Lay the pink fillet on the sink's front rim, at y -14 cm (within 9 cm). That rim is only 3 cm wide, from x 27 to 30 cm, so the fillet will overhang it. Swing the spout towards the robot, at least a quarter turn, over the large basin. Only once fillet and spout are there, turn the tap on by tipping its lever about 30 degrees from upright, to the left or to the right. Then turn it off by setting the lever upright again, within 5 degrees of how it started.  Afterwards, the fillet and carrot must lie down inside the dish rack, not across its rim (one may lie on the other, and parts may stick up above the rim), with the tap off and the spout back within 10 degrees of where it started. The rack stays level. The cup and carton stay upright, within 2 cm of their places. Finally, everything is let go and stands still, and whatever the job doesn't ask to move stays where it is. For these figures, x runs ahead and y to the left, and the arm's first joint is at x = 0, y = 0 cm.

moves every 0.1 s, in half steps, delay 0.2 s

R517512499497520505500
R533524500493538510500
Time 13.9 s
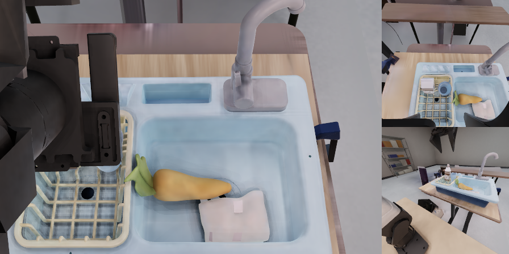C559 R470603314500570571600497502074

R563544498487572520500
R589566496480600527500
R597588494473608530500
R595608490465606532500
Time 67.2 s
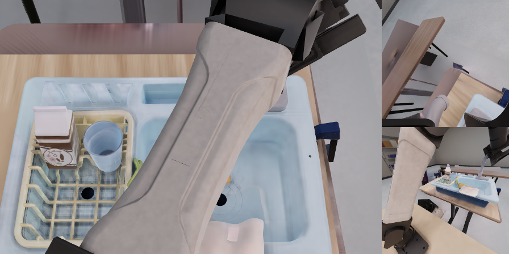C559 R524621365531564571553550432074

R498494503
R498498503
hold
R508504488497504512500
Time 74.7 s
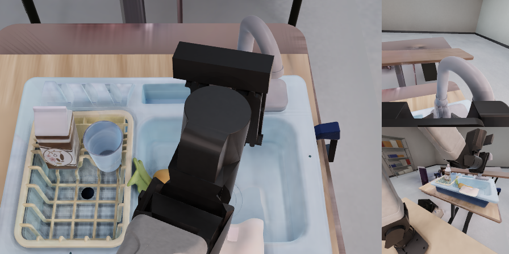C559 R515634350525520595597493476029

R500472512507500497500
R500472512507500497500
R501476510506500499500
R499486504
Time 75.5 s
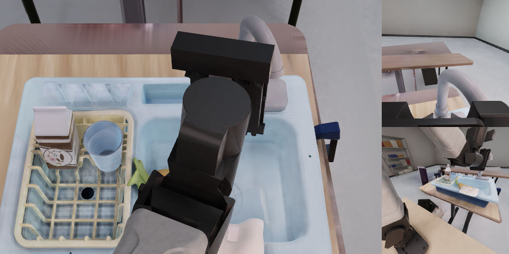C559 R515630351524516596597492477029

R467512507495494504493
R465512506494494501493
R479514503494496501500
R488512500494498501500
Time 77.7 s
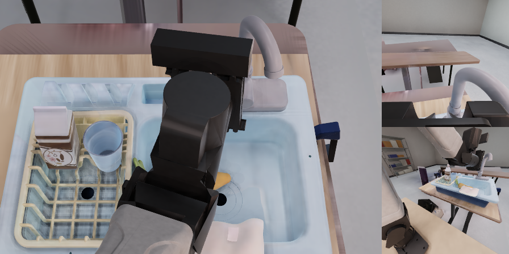C559 R509632353521519596598493480023

R530488494506506499500
R525488495506506499500
R522488495504504498500
R516488498504504498500
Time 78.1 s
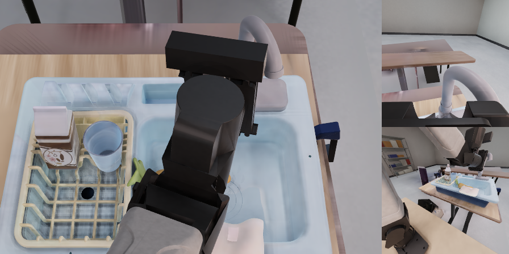C559 R513632351524519595597493477023

R513488499504502498500
R510488499
R510488499
R510490499
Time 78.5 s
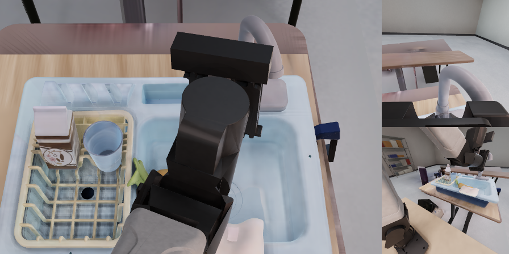C559 R514632351525519595597493476023

R507490500
R503490502
R501490503
R501490503
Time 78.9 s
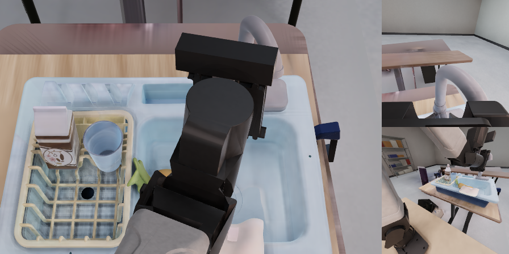C559 R515632351525519595597493475023

R501490503
R501490503
R501490503
R501492503
R500496500
hold
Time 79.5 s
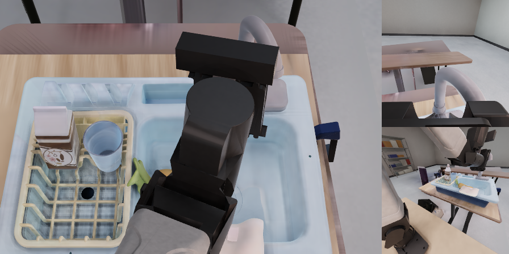C559 R516630351526517595597493475023

hold
R492502502500498500509
R486502503500498500509
R488500504500498500506
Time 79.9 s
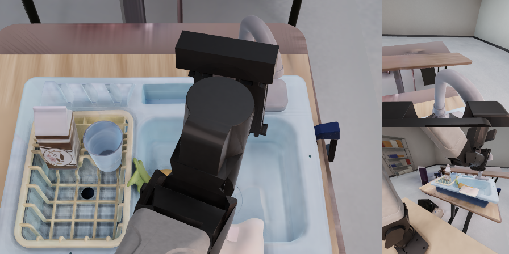C559 R516630351526517595597493475024

R489500502
R487498487
R480492472496496502500
R478492461497498501500
R477496451499498502500
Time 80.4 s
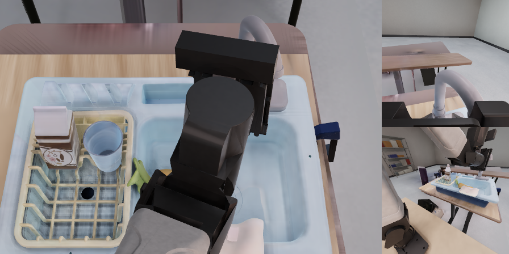C559 R516629351526516595597493475033

R478516457
R483530472491498503500
R484532485491498503500
R484528487493498503500
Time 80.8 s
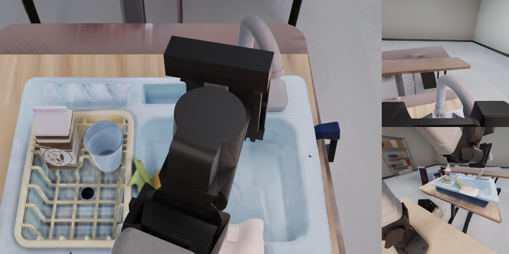C559 R514625347526513596597492475033

R485528486493498503500
R488528485493498503500
R492520487493498503500
R493504493
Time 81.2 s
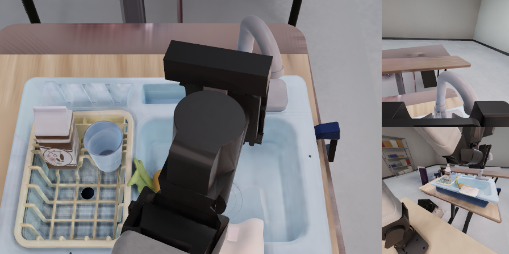C559 R514627346526514596597493475033

R493498496
R495502497
R497510498
R497514498
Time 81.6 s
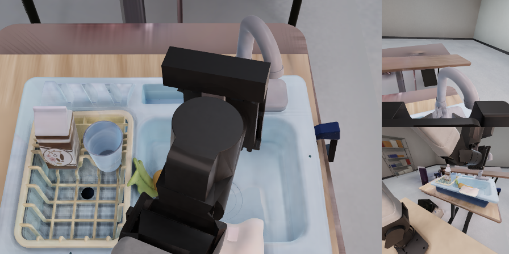C559 R513627345526514596597493475033

R498514499
R498510499
R497508501
R499506502
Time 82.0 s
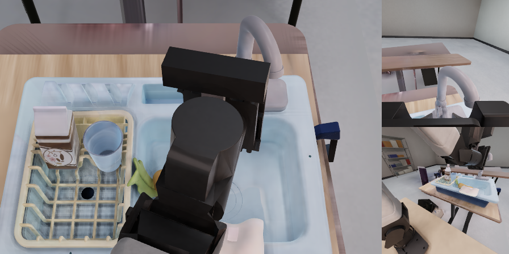C559 R513627345526516595597493475033

R500504500
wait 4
R500512488477508509493
R502524475455514521493
R498526434416528536487
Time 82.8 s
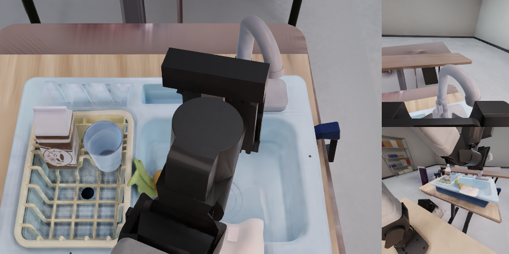C559 R513629345525518595597493476030

R491516396389540545487
R501480429414532537488
R513474466440522530495
R536490504461506520493
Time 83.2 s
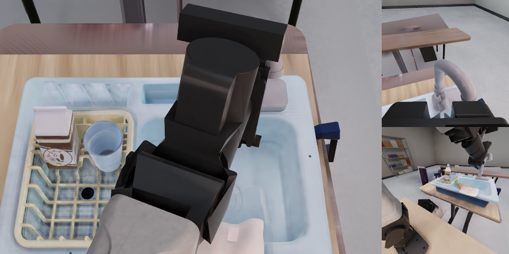C559 R513623340528551581595498469010

R554496531479494510500
R567504537487492506500
R568502542492492502500
R552498556496484499500
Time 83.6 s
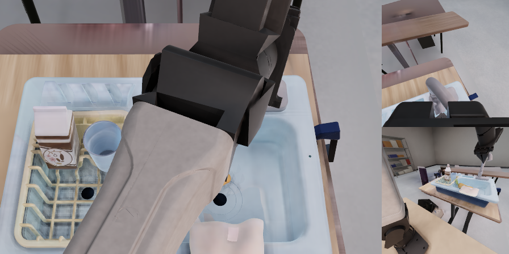C559 R518619343526562574595500467000

R539494571501478498500
R522498565500478500500
R509506552496480502500
R506500545498486499500
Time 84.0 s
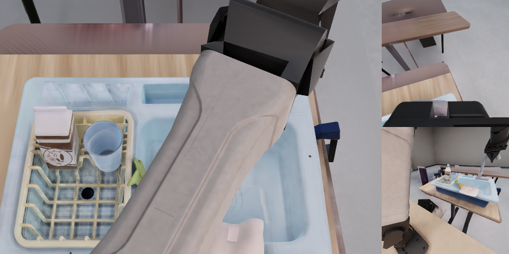C559 R527619354520564575597500474000

R510492547505492496500
R510494535505496496500
R509496523
R507498514
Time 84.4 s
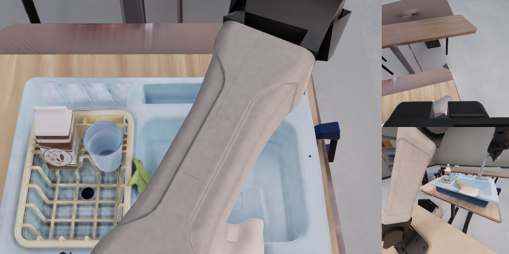C559 R529618359517563576598500479000

R506500513
R506500513
R507502512
R505502511
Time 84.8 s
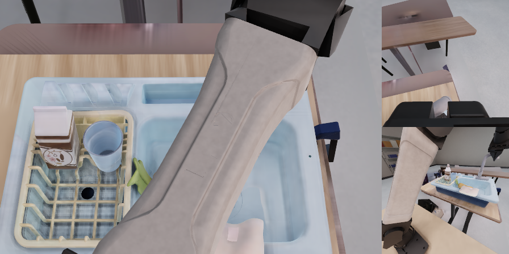C559 R529618359517563576598500479000

R504502508
R504500505
hold
hold
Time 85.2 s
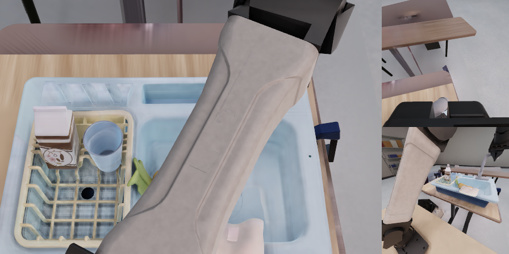C559 R530619361517563576598500479000

R496476481507498497500
R492454461512498493500
R486454424513514494508
R484436401519532496508
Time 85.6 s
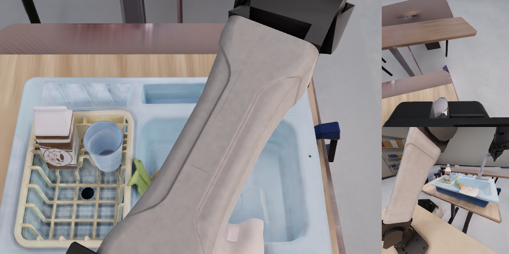C559 R529621359515565575598500480000

R487436377519576500518
R493448369514614507512
R485474366507628512520
R466502365499626516511
